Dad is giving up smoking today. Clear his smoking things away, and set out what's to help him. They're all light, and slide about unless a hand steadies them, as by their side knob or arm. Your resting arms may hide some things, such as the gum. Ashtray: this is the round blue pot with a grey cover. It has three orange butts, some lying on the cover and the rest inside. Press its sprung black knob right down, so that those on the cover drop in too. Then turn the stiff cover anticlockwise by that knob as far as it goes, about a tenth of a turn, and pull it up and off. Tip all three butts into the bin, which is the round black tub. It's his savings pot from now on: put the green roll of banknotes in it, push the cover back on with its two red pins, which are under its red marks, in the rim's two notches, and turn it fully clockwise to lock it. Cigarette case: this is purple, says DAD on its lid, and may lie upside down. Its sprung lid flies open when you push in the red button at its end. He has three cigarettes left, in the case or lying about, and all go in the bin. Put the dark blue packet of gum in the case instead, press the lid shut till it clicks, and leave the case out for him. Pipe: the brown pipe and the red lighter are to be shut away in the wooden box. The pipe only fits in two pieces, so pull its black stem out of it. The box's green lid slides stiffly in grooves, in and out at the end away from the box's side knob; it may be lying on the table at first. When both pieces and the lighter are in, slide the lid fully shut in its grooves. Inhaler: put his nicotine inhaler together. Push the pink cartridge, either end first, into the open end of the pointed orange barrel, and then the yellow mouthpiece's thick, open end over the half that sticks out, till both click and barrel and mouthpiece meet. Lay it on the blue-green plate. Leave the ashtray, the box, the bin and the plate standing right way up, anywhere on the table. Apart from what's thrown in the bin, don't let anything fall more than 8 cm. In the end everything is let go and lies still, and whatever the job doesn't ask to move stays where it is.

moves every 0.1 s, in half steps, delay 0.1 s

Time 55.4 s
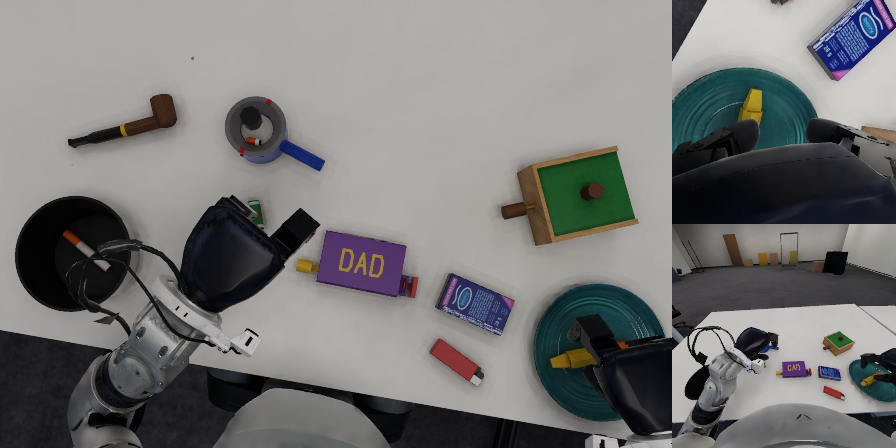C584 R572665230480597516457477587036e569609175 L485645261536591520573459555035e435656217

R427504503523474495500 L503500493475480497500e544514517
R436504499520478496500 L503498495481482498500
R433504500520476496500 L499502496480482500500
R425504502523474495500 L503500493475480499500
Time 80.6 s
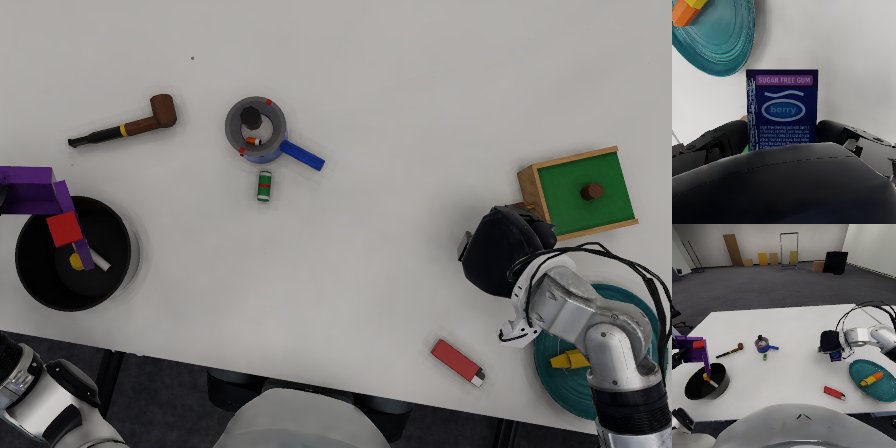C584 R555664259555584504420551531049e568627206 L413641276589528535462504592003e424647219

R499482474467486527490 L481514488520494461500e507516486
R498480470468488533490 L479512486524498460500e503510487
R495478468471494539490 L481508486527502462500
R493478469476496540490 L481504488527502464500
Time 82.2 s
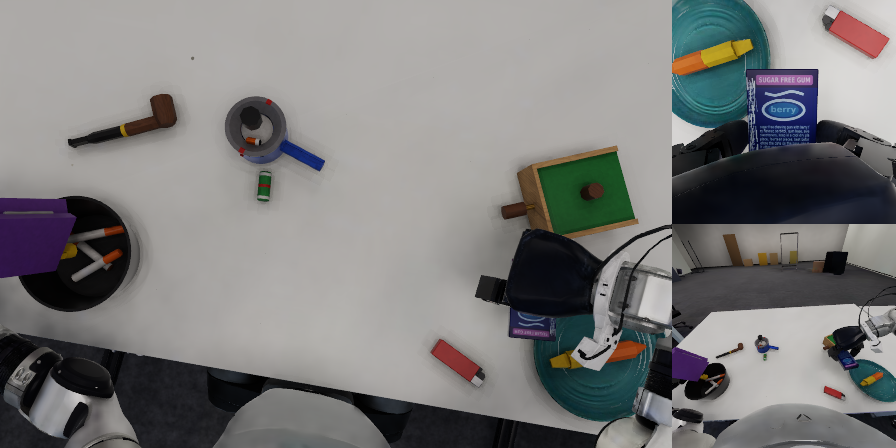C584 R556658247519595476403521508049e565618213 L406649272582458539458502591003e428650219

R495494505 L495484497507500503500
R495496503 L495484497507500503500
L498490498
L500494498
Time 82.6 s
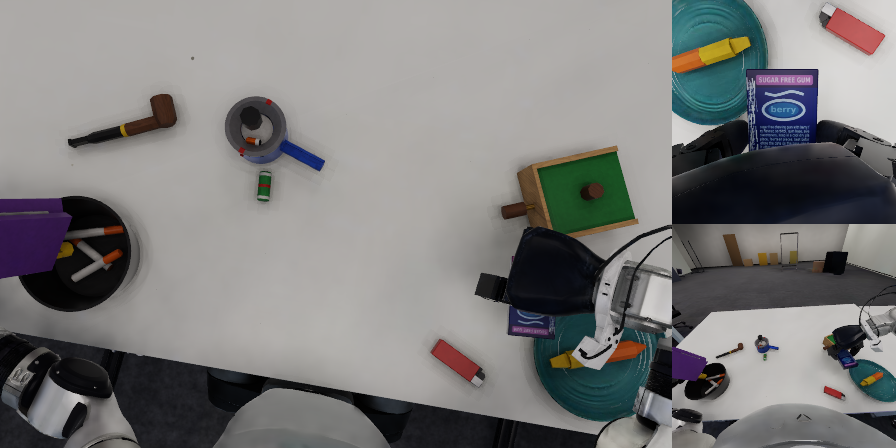C584 R556658248517596477402520508049e565618213 L405647272582458538457499591003e427650219

hold
hold
hold
hold
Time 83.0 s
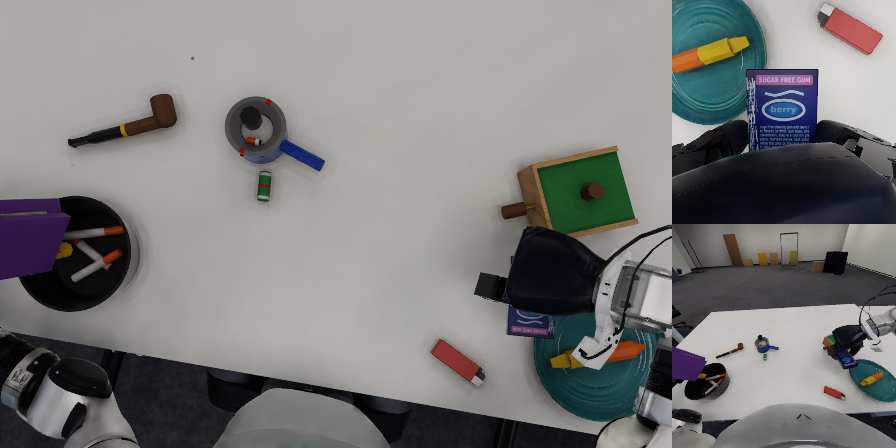C584 R555657248517596477402519508049e565616213 L405646271582458538458498591003e427650219

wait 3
R509472496500496498490 L505498503492500512500
R517442494500492498490 L509494506485500526500
R524454487495494495490 L510496508485500526500
R539490473487494495490 L515498511481502526500
R542502475489490498490 L519498512478502529500
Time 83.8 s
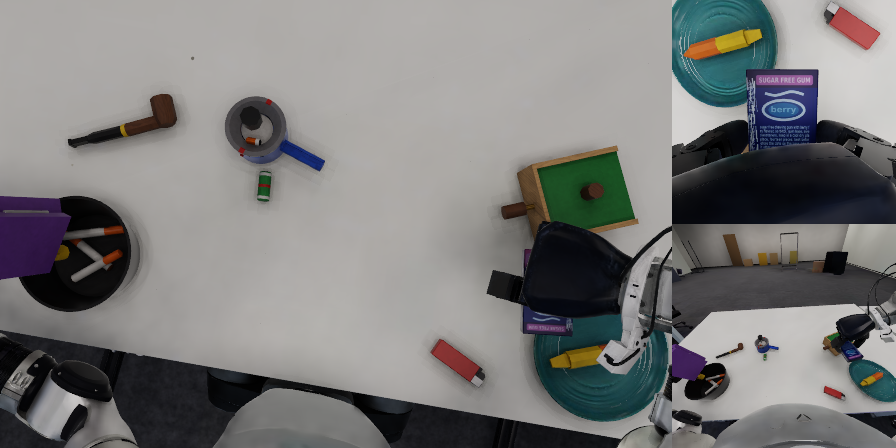C584 R556648249517597482402518505049e563607214 L406645272587470539458498591003e427650218

R553522479494484491490 L537490521476508532500
R555546480496484491490 L553484528476512530500
R538542488496488493490 L567480535478518523500
R525522491496494493490 L571478536481520516500
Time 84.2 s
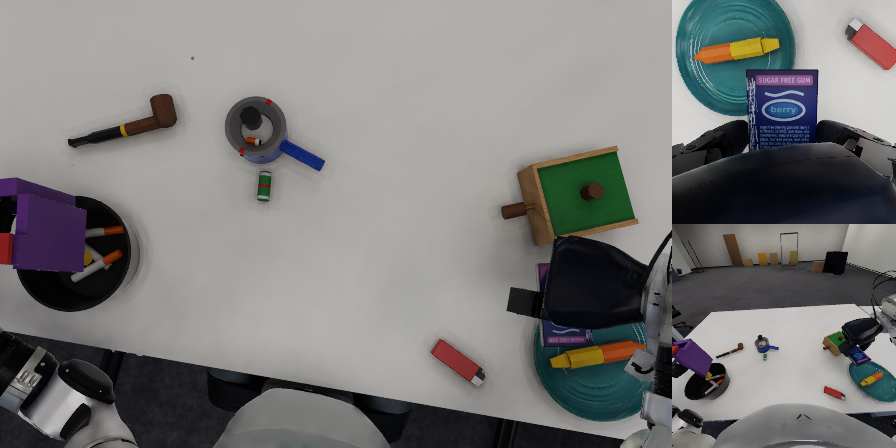C584 R563651245518596481402517496049e563606214 L413643275593490536464504593003e427650219

R511506496e495488503 L569480535484520512500
R507504496e493486504 L570482532484522512500
R505504497 L574484531484522512500
R507508494 L574486529486522513500
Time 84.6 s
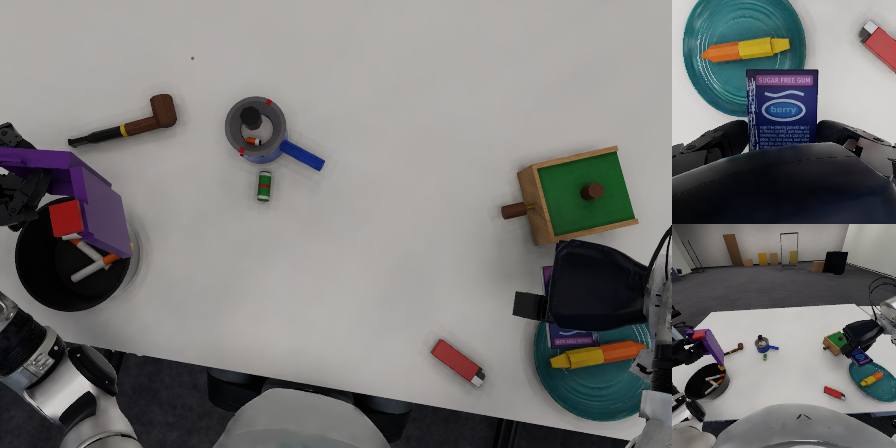C584 R564653245520596481402519493049e562606215 L426639281597500523478510597003e428648223

R506504499 L575492525486520513500
R504500501 L576494523489522515500
R504500499 L576496519489520517500
L577498518491522516500
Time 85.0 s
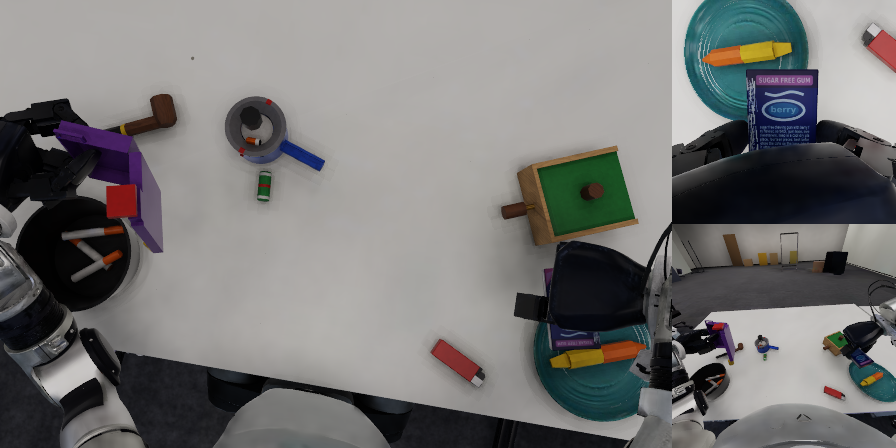C584 R565654245521595479402520494049e562606215 L440637285599509508491516598003e430645228

L579500516492522518500
L577500515493522516500
L578500510494522518500
L581500507496522519500
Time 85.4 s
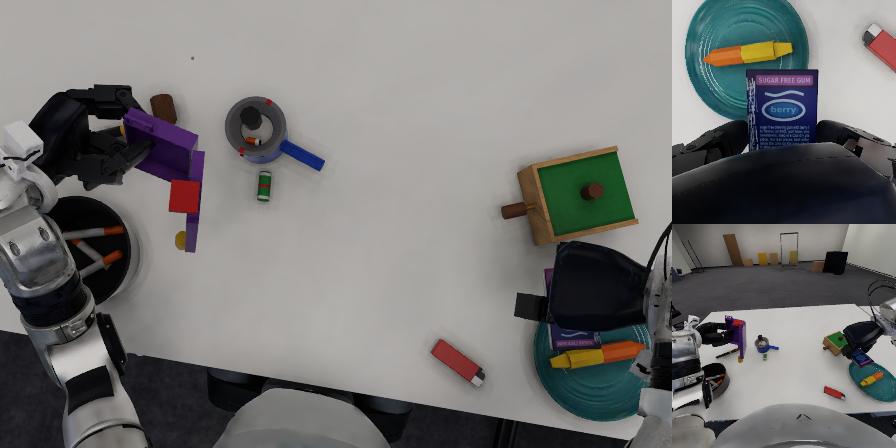C584 R565653245521596479402520494049e562606215 L453637287598519492504521598003e433643233

Re495490503 L573498505498520519500
Re495490503 L574498501500520520500
L575496498503520522500
L569496498504518520500
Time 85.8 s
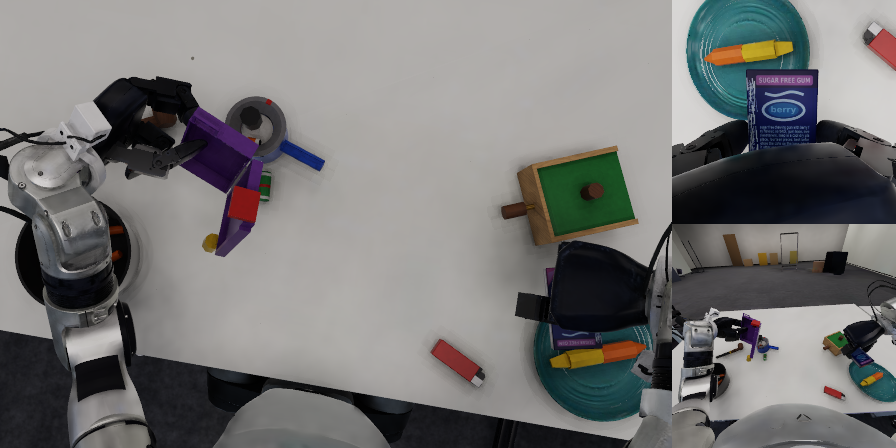C584 R565653245521596480402521494049e561605215 L467637287593529477516524596003e437640238

L569496496506518519500
L573494495506520521500
L565492497506518519500e523474524
L564492493508520521500
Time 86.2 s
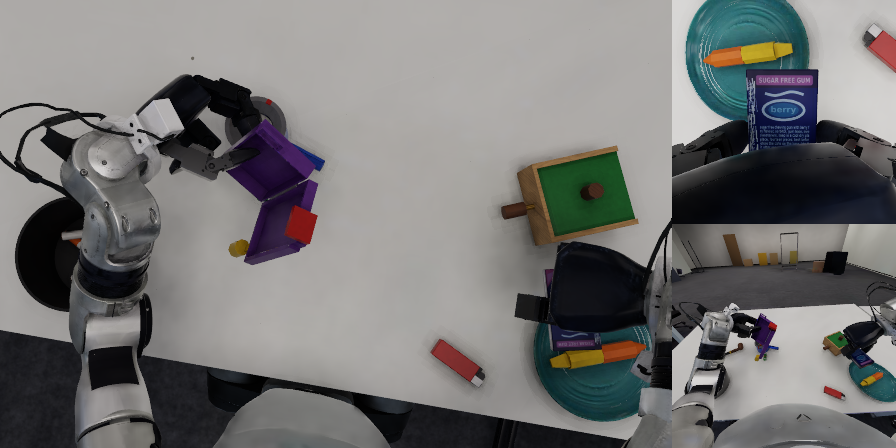C584 R565654244521595479402520494049e561605215 L479638285584541465526525593003e442638242

L571494487509522523500
L559492490510518516500
L558494486512518520500
L561492481519518523500
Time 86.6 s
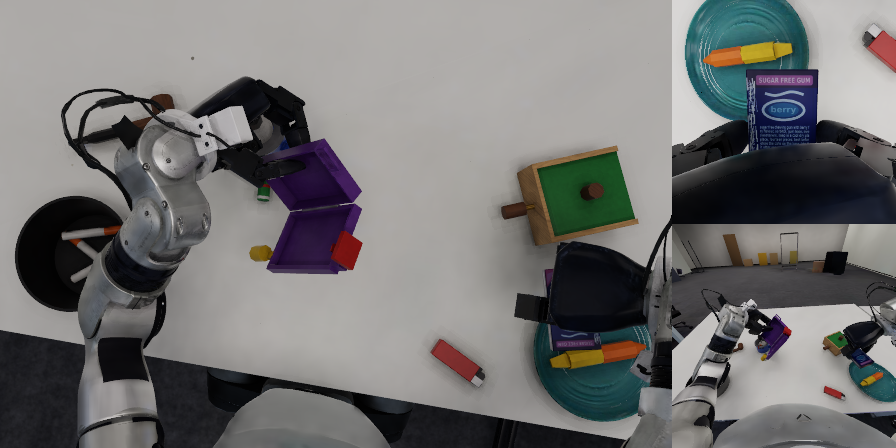C584 R565653244521596479402520494049e561605215 L490638282573552455536527589003e446634245

L574488474522524526500
L574488472524526526500
L570488471524526526500
L565488470528526525500
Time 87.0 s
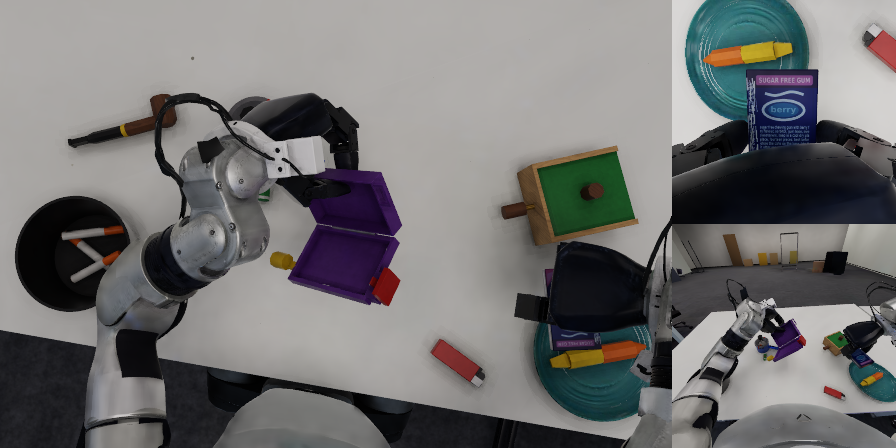C584 R565653244521596479402520494049e561605215 L502638276555567450547525585003e452630248

L557488470530524524500
L553488470531524522500
L551488469533524522500
L551490469533524520500
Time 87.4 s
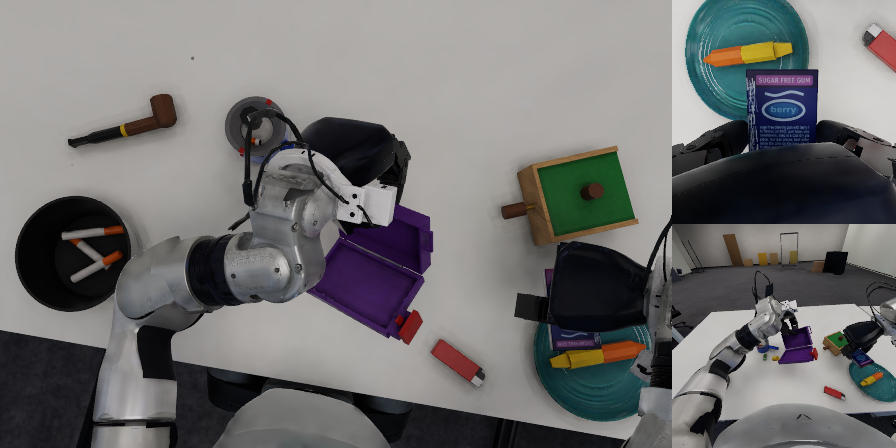C584 R565653244521596479402520494049e561605215 L512639269534581452558523578003e459626249

L547508470535524519500
L543528471534524517500
L536544476535522513500
L531552481533520509500
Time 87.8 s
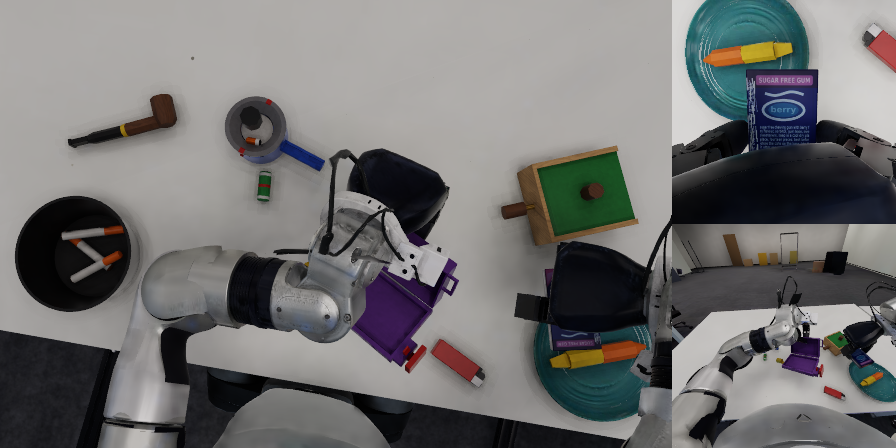C584 R565653244521596479402520494049e561605215 L518644261514591461568520571003e465625249

L525552484530516506500
L526552486529516504500
L524552489529516504500
L525550491527516502500
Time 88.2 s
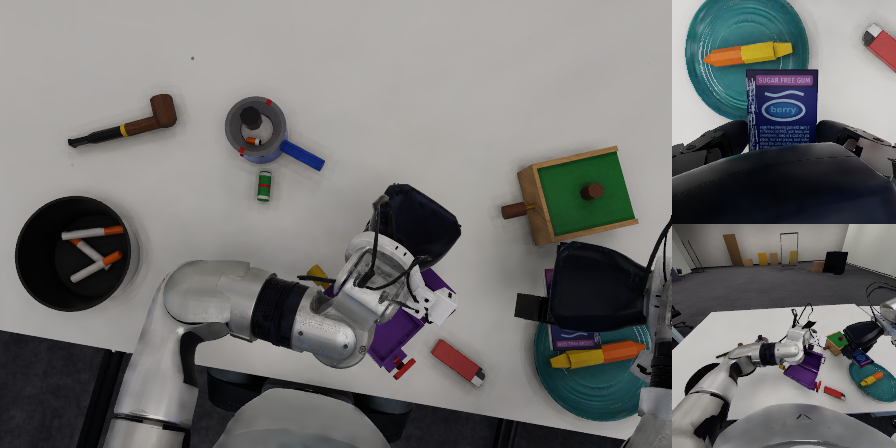C584 R565653244521596479402520494049e561605215 L521657256502596471574518564003e468631247

L520524500522510499500
L519516504520506498500
L518514506518504496500
L518518506516504497500
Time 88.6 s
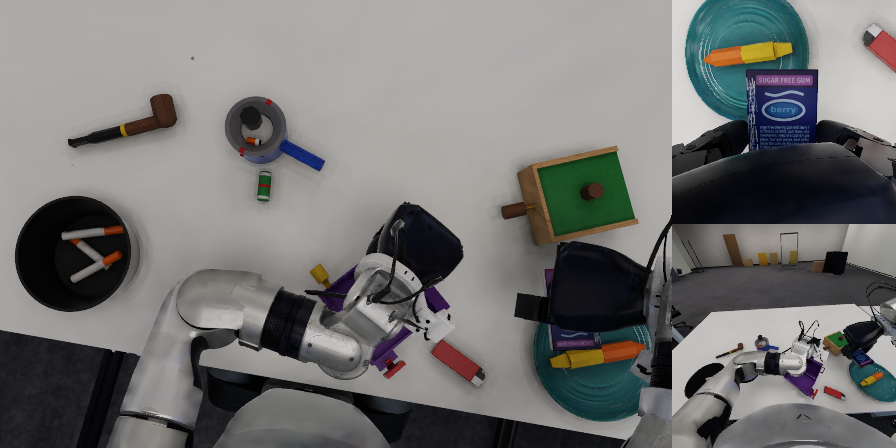C584 R565653244521596479402520494049e561605215 L522665254496598479578517560003e468635245

L520510506515504495500
L518500508513502493500
L516498509511500494500
L517496511511500492500
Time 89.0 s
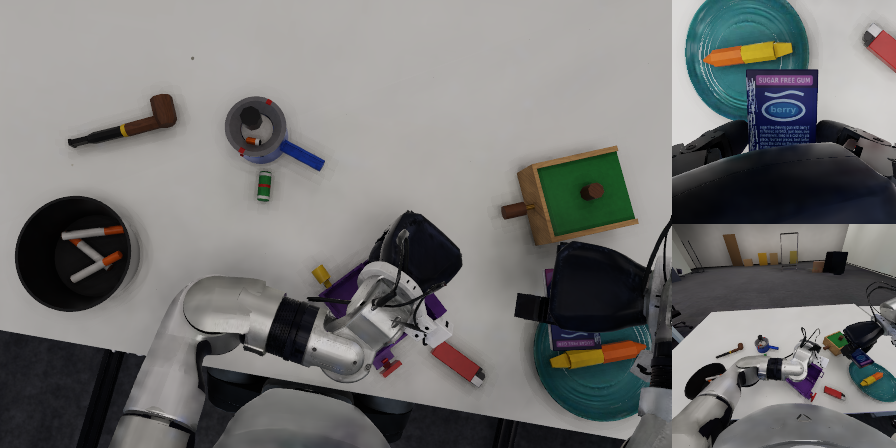C584 R565653244521596479402520494049e561605215 L522671253493598482579516559003e469638243

L517498511511500492500
L515498513511500492500
L517498513511498494500
L517494513509498494500
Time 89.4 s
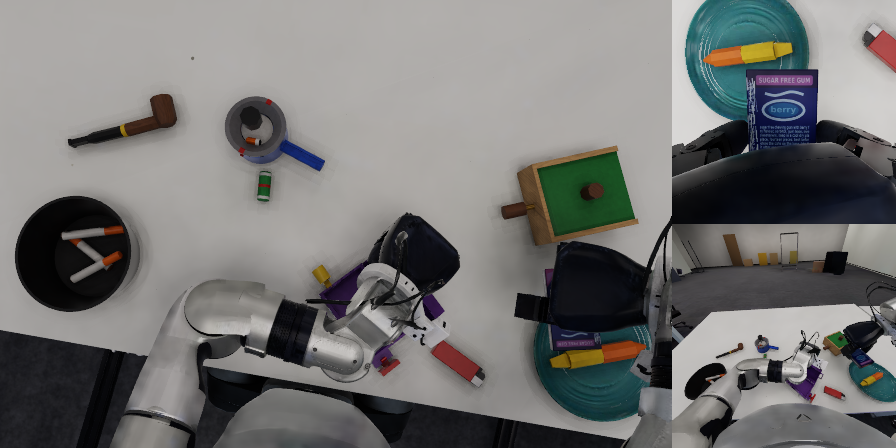C584 R565653244521596479402520494049e561605215 L522674253493598482580516558003e469640242

L517488511509498492500
L515484511509500492500
L513482512509500492500
L515482511509500492500
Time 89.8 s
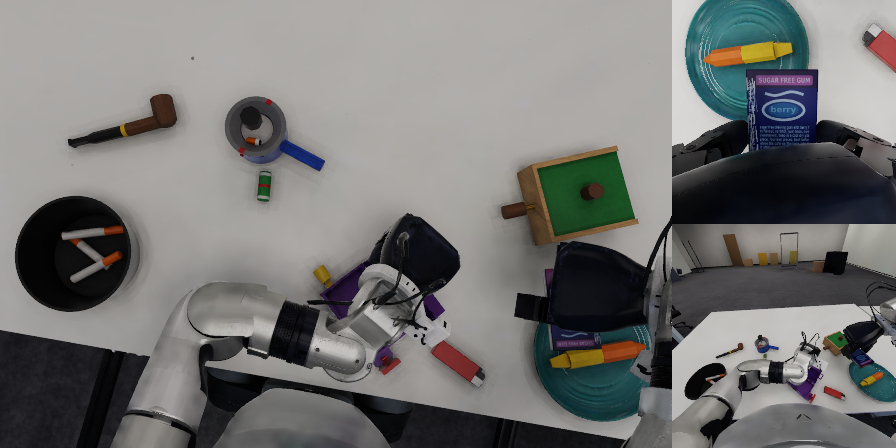C584 R565653244521596479402520494049e561605215 L523675253493598483579516559003e469641242

L514482509509500492500
L510484510507498492500
L508488507503498495500
L505492505
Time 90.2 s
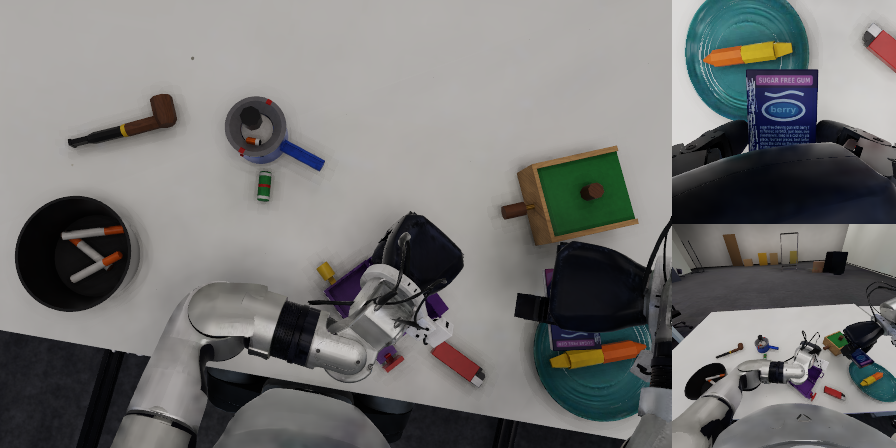C584 R565653244521596479402520494049e561605215 L524673254495599485580512559003e469641242

L503496504
hold
hold
hold
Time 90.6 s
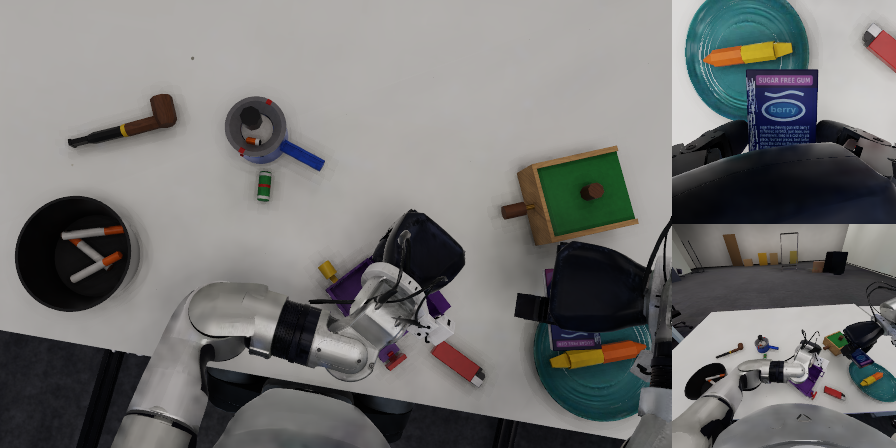C584 R565653244521596479402520494049e561605215 L524672254496599486580511559003e469641242

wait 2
L500500500500500500540
L500500500500500500540
L500500498500500500540
L500500498500500500535
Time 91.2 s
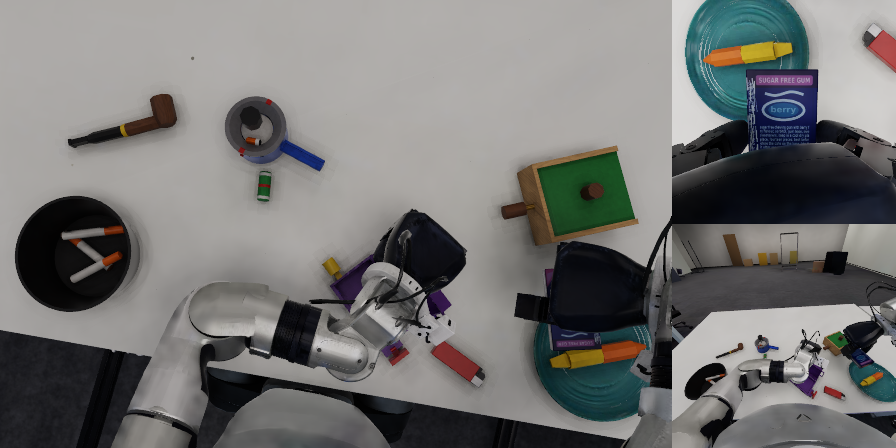C584 R565653244521596479402520494049e561605215 L524672254497599486580511559022e470640242

L497474505500500500527
L494448509500498500519
R471498498502492500490 L482442514497494496513
R440496496502484498490 L469454517494488493510
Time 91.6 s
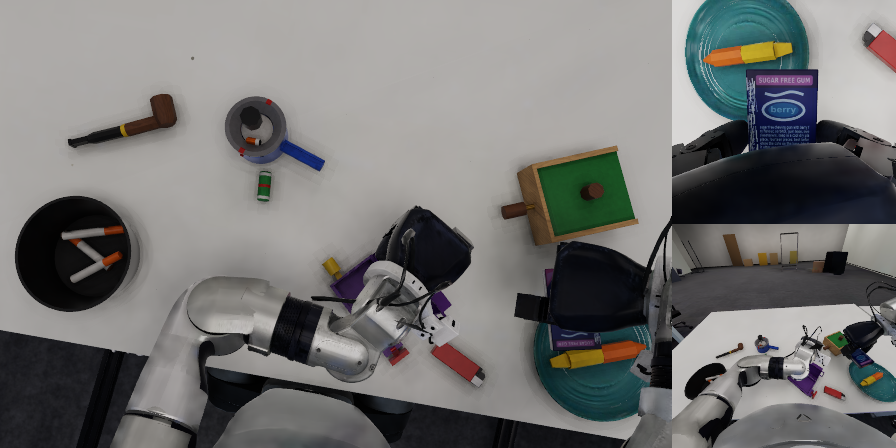C584 R565653245522595480403521493049e561604215 L524667255497599487580510559044e469637244

R415494493502478500490 L463464518494486491508
R407496493502474500490 L455470520495484487506
R406496491502474502490 L444476526495480485506
R406496491502474502490 L438480527493478485505
